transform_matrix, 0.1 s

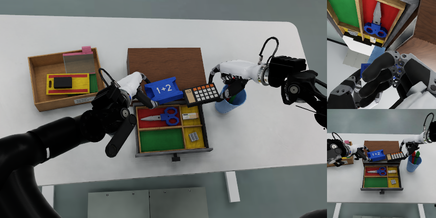R 470 -86 169, -30 65 -70, 95 19 -24, 54, tips -45 112 187, -44 184 203, -49 123 148, -68 130 138, -87 137 128. L 468 90 141, 5 -85 -52, 93 23 -28, 66, tips 35 97 188, 36 195 198, 43 125 148, 65 130 140, 85 134 133. Camera 136 203 911, 34 -17 -92, -4 -99 17
right matrix: 0.022 0.953 -0.301 0.470 0.737 0.188 0.649 -0.086 0.675 -0.237 -0.698 0.169; gripper: 0.054; thumb: -0.045 0.112 0.187; index: -0.044 0.184 0.203; middle: -0.049 0.123 0.148; ring: -0.068 0.130 0.138; little: -0.087 0.137 0.128
left matrix: -0.354 0.934 0.053 0.468 0.468 0.225 -0.855 0.090 -0.810 -0.278 -0.516 0.141; gripper: 0.066; thumb: 0.035 0.097 0.188; index: 0.036 0.195 0.198; middle: 0.043 0.125 0.148; ring: 0.065 0.130 0.140; little: 0.085 0.134 0.133

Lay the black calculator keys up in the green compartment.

right matrix: 0.012 0.961 -0.276 0.431 0.717 0.185 0.672 -0.052 0.697 -0.206 -0.687 0.164; gripper: 0.008; index: -0.044 0.183 0.203
left matrix: -0.347 0.935 0.078 0.482 0.508 0.257 -0.822 0.145 -0.788 -0.246 -0.564 0.147; gripper: 0.021
